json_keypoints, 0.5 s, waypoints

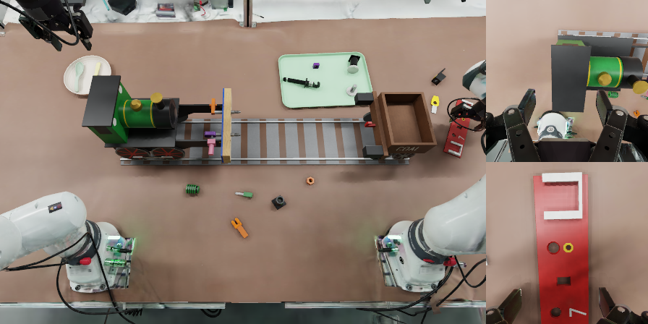R 434 -828 28, 0 -1 -100, -44 -90 1, 86. L 445 457 457, -1 1 -100, 3 -100 -1, 70. Camera -92 21 1039, 35 1 -94, 0 -100 -1
{"right": {"points": [434.5, -827.1, 148.4, 457.2, -780.3, 28.1, 411.0, -875.2, 28.7]}, "left": {"points": [445.3, 456.0, 576.5, 446.1, 412.3, 456.1, 443.1, 502.1, 457.0]}}

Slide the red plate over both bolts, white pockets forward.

{"right": {"points": [437.7, -832.0, 127.2, 461.1, -784.5, 7.2, 414.9, -879.5, 7.1]}, "left": {"points": [445.4, 455.9, 576.4, 446.2, 412.2, 456.0, 443.2, 501.8, 456.8]}}
